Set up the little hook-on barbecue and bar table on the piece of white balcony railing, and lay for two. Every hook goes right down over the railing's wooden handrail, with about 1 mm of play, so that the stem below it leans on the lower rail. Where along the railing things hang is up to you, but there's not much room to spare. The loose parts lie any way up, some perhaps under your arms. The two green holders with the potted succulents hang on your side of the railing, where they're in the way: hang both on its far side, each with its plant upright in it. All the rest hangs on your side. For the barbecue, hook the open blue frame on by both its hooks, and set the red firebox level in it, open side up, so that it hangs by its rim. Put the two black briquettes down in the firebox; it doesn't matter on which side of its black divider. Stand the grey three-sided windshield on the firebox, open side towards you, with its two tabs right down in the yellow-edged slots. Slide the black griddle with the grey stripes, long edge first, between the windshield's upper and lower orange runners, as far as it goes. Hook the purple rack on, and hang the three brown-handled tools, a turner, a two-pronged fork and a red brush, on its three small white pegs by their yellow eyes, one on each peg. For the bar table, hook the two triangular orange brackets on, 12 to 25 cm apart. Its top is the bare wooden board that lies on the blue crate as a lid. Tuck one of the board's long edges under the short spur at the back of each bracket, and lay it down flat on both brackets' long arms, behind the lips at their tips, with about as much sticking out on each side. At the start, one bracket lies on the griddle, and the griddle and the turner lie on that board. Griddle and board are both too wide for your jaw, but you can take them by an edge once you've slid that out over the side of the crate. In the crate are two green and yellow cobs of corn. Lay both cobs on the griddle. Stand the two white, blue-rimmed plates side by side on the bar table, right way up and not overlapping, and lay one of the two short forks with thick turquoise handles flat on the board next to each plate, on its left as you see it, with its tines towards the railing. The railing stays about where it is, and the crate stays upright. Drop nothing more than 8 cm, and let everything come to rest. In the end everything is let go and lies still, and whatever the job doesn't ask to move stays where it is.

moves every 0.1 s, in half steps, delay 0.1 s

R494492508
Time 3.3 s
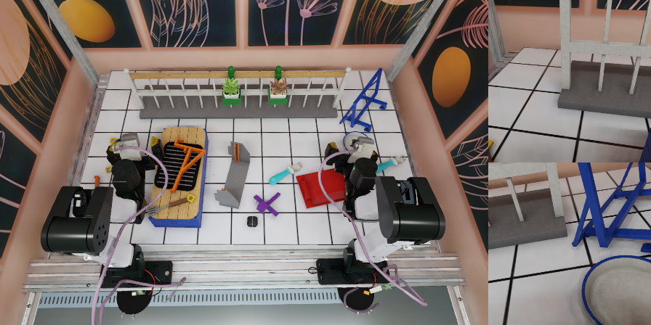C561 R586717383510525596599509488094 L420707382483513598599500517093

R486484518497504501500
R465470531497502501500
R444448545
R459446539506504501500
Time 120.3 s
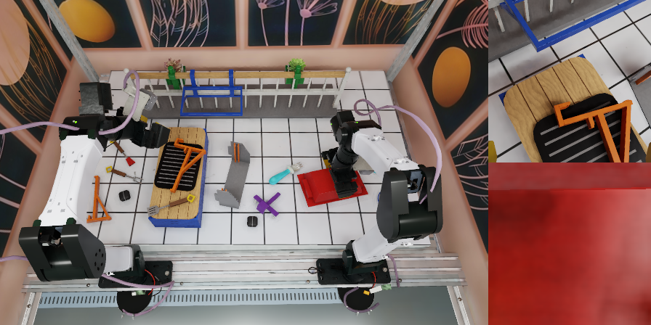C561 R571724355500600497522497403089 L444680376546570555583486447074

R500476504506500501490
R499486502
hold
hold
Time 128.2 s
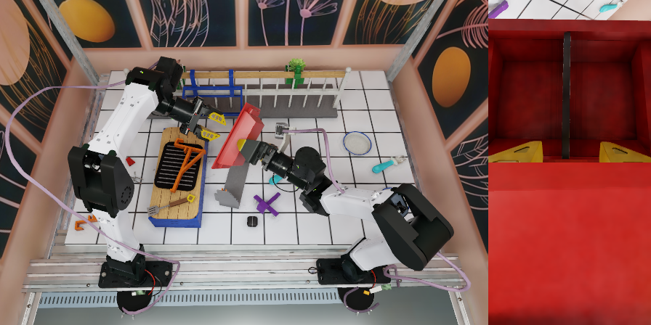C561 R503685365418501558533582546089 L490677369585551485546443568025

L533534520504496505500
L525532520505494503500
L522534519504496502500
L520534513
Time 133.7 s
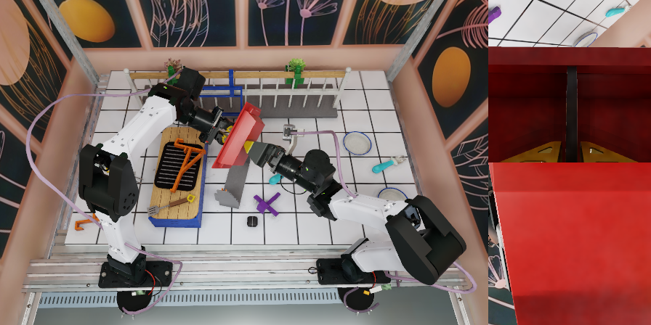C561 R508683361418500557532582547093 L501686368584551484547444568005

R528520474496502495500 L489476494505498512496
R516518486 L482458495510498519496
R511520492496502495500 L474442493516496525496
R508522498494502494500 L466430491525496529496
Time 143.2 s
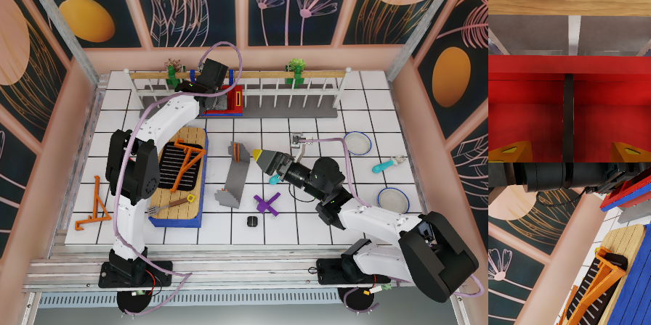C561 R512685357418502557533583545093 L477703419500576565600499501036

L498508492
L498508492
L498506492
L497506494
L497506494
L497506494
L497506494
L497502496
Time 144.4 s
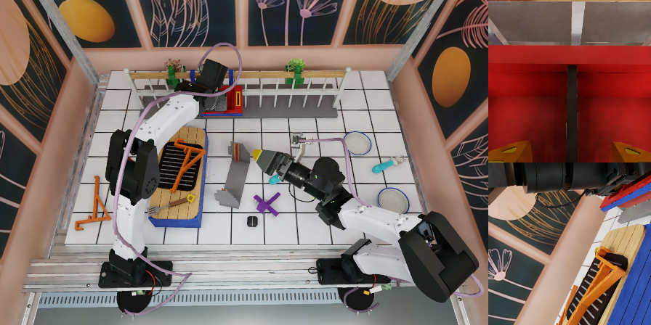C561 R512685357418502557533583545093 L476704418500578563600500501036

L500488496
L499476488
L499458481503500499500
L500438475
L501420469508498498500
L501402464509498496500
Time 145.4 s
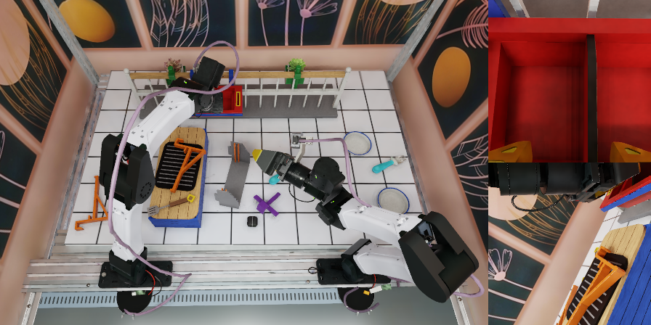C561 R512685357418502557533583545093 L474699412498581559600501502036

L449454448496496495516
L436472441493494496500
L433476439491494495500
L436476434493496496500
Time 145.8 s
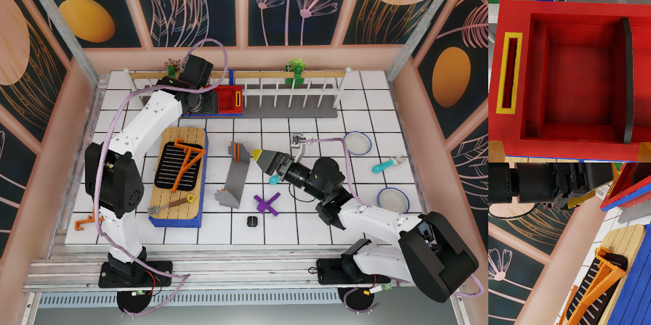C561 R512685357418502557533583545093 L466694404497583556600500505065

L437470432496496495500
L438472430497496496500
L434478428496496495500
L455480449
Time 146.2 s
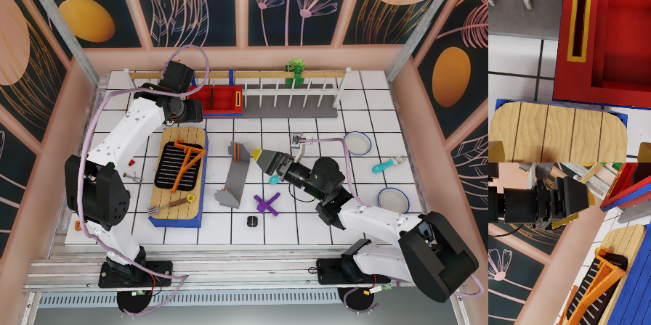C561 R512685357418502557533583545093 L456694396496586552600499510065

L455486449496500498500
L453492443496500500500
L440500429493498501500
L456490447
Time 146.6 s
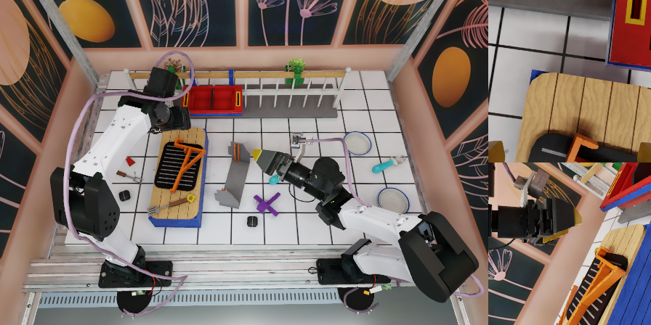C561 R512685357418502557533583545093 L446695388495588547599499514065

L458490448498500499500
L457498445496500498500
L444508431494498499500
L438508428494498499500
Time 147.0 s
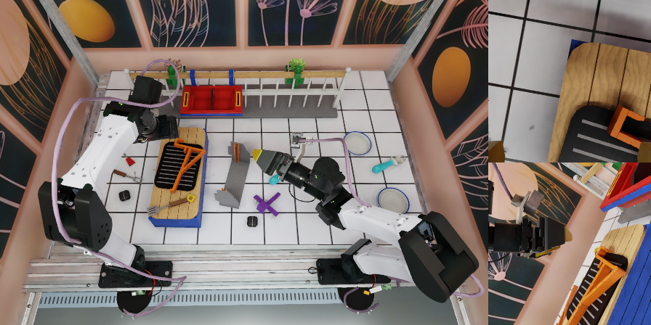C561 R512685357418502557533583545093 L437697380493590543598499518065

L444510427494498499500
L447512429495500497500
L450518428493500496500
L450524428493500496500
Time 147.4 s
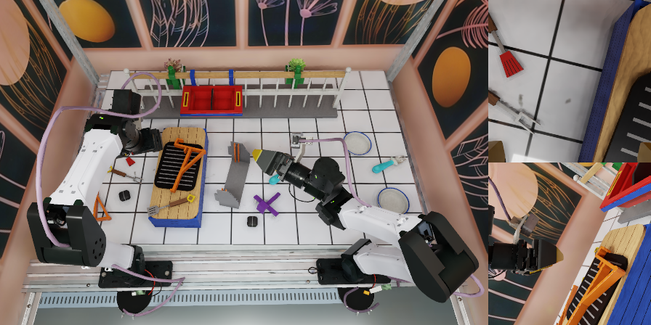C561 R512685357418502557533583545093 L427701370492592538597499524065

L454526430492500498500
L457530432495498497500
L460532435496498495500
L464532440497498496500
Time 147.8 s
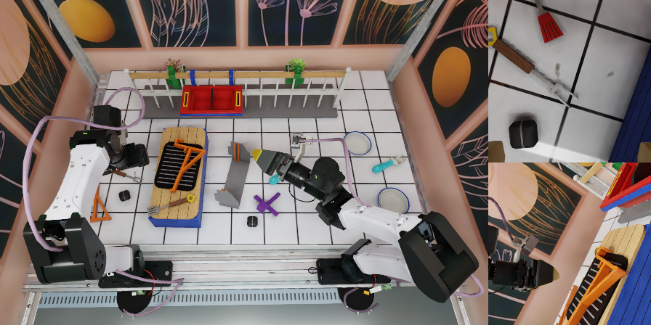C561 R512685357418502557533583545093 L418706361491594533596499529065

L469532452501498498500
L477530463504498500500
L481526472508498502500
L483520482510498503500
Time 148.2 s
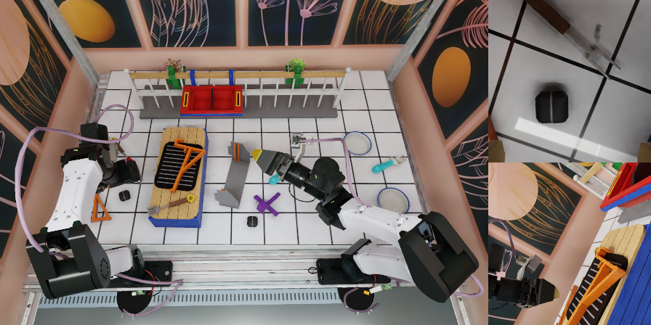C561 R512685357418502557533583545093 L411715349491596525593499536065

L488506496512502504500
L494502499508504502500
L499502497506504501500
L502506492
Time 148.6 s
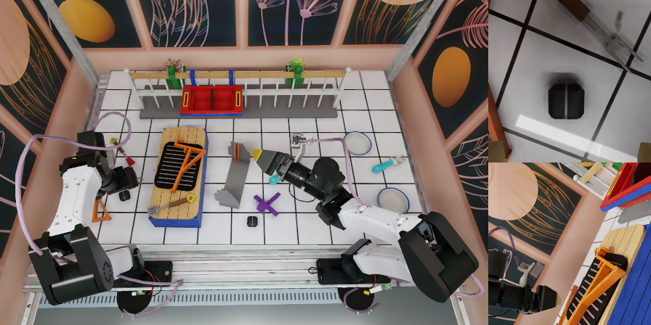C561 R512685357418502557533583545093 L409718347490596525593500538065

L503510490502502501500
L503506490
L499504493504502502500
L500506491502502501500
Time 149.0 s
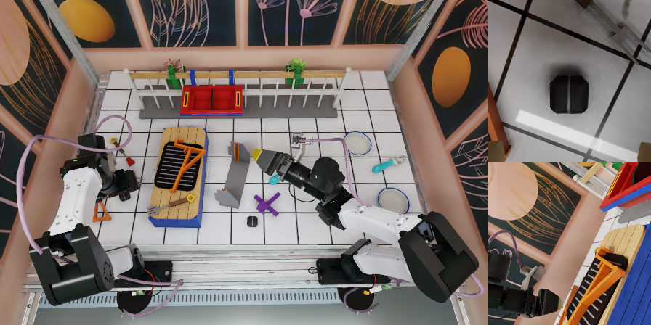C561 R512685357418502557533583545093 L409720345491597522593500538065

L499504493
L500500496
hold
L500496500506502501500
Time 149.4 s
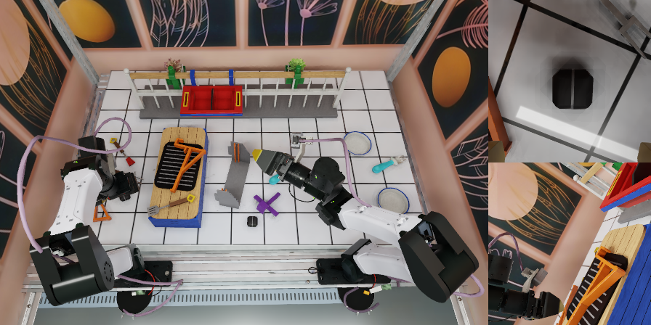C561 R512685357418502557533583545093 L409721343491597521592500539065

L500496500506502501500
L500496500506504501500
L502496501505504503500
L503496504
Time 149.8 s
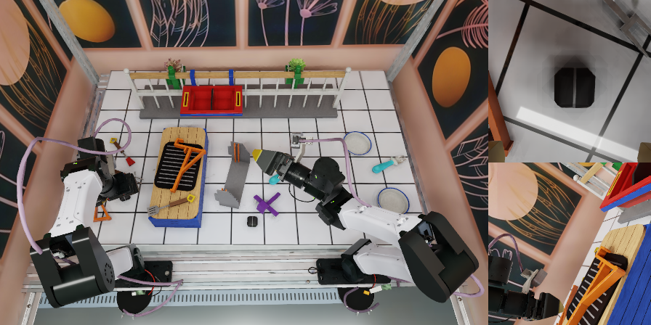C561 R512685357418502557533583545093 L409721343491597522592500538065

L503498504
hold
hold
hold
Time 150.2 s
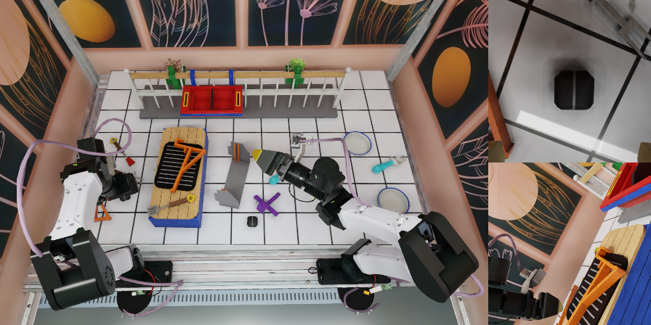C561 R512685357418502557533583545093 L409721343490597523593500538065

L496516512500498500500
L493530521502496501500
L496548529
L499556531500494500500
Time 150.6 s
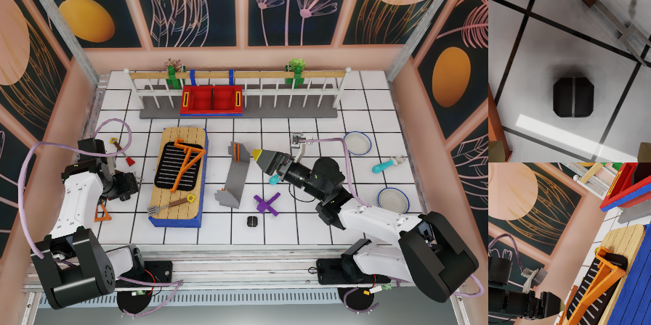C561 R512685357418502557533583545093 L408723345490596525593500538065

L502552530501494498500
L497542526503494499500
L494534520502494501500
L495532513
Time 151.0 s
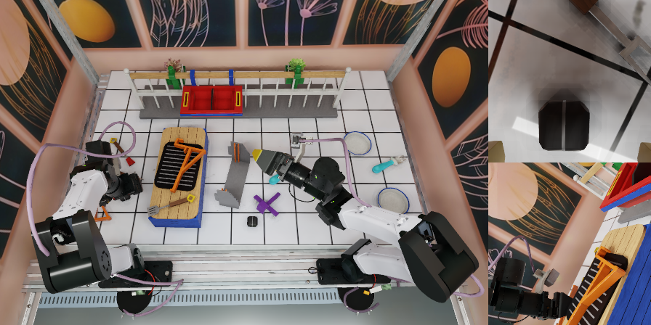C561 R512685357418502557533583545093 L409730348490596525592499538065

L498530508
L497528505
L498522504496494498500
L496522500496494498500
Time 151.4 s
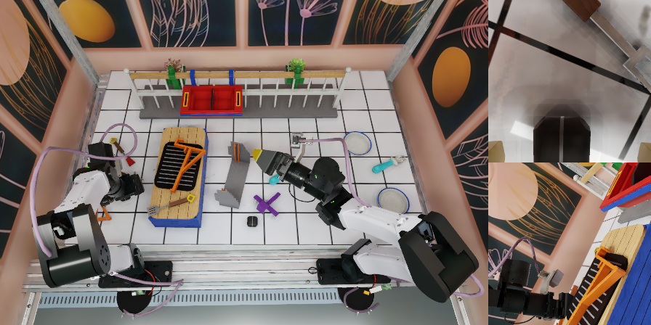C561 R512685357418502557533583545093 L409733349490596526592499538065

L493522496496492500500
L492524494494492499500
L496522495494494499500
L496516495496494500500
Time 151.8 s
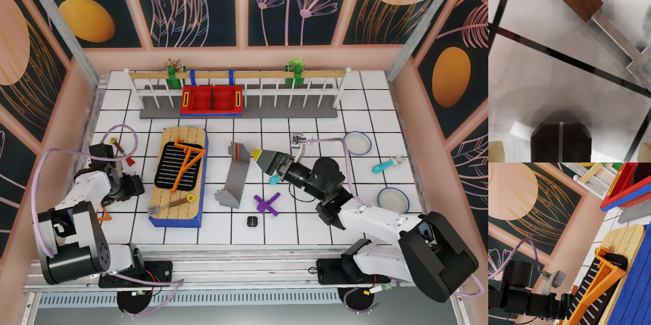C561 R512685357418502557533583545093 L408735349490596526592499538065

L496514495496494500500
L496512495496494500500
L496510495496494500500
L496510495496494500500
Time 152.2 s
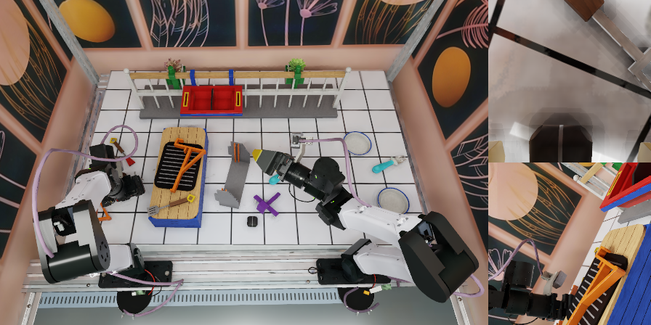C561 R512685357418502557533583545093 L408735349490596526592499538065

L496510495496494500500
L496508495496496500500
L495504497
L495500497
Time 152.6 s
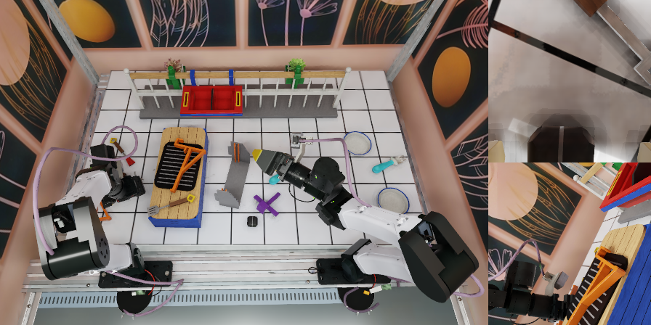C561 R512685357418502557533583545093 L409737349491597524592499540065

L496498500
hold
hold
hold
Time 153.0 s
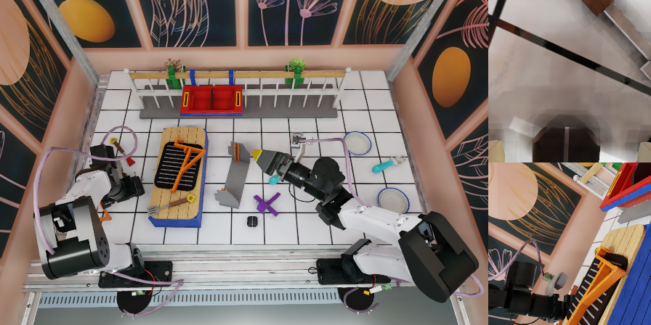C561 R512685357418502557533583545093 L408737349490597523591500541065

L500498500500500500460
L500498500500500500460
L500500500500500500471
L500498500500500500487
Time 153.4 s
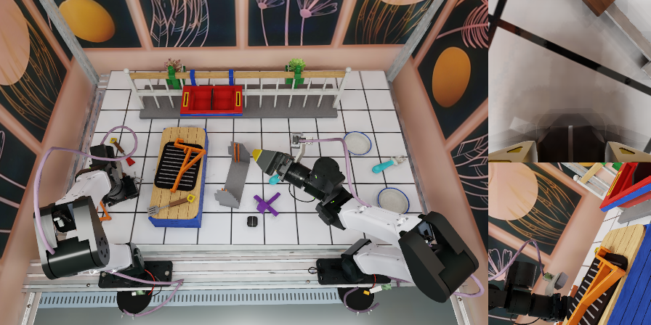C561 R512685357418502557533583545093 L408737349490597523591500541031

L500498500500500500487
L500500500500500500487
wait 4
L500482500
L500464500
L504444505500504500490
L508426511502506501490
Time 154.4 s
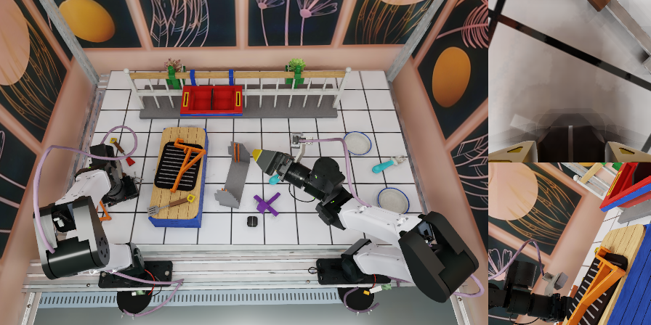C561 R512685357418502557533583545093 L408736348490597522591500541031

L515412522504512502490
L522410527502518501490
L530410541501526503490
L535410553501530503490
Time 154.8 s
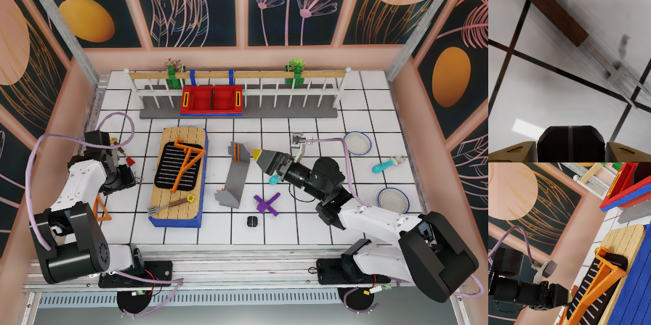C561 R512685357418502557533583545093 L408724354490596525593500538031

L545414565501534503490
L551420570498536504490
L558424570500538504490
L563422572503540504490
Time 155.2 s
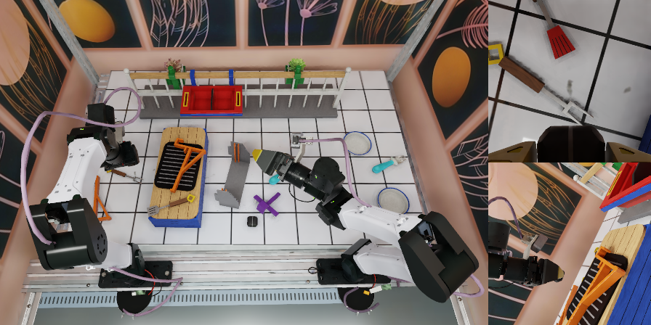C561 R512685357418502557533583545093 L414709367492595531597500524031

L569426571504540505490
L574428574505540503490
L574442565504538502490
L569454557504536502490
